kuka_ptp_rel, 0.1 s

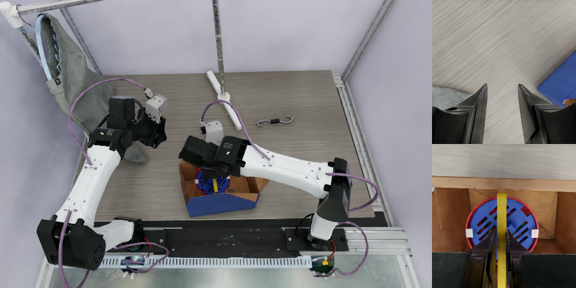R joints 70 101 97 -65 28 56, 181 40 192, 55 14 -82, 16 -99 -6, 10. L joints -8 66 62 -39 21 19, 302 211 210, 62 -45 -65, -58 -81 0, 36. Camera -175 17 950, 51 1 -86, -1 -100 -2

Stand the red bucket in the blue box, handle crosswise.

R: PTP_REL {A1 0.03, A2 -0.11, A3 -1.29, A4 1.19, A5 -0.02, A6 -0.55}
R: GRIP(0.0)
L: GRIP(35.8)
